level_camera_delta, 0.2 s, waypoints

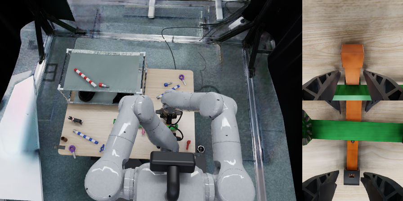R 100 1275 425, 0 100 -2, -100 0 8, 38. L 93 1290 326, 4 88 48, -100 0 8, 35. Camera 1304, 0 92 38, 100 0 0

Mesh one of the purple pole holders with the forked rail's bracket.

R501476502500502501501 L500500500
